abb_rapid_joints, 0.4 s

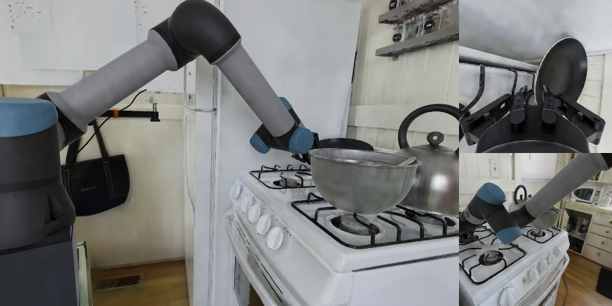R joints -184 -37 81 -181 -86 -85, 880 84 62, 74 2 -68, 67 -13 73, 34. Camera 96 -539 223, 52 84 -16, 85 -52 3
MoveAbsJ [-184.4,-37.0,80.8,-181.1,-85.7,-85.3], vmax, fine, tool0;
g_MoveTo 33.7;

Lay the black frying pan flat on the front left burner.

MoveAbsJ [-184.3,-34.2,77.2,-180.5,-85.9,-85.2], vmax, fine, tool0;
g_MoveTo 33.9;
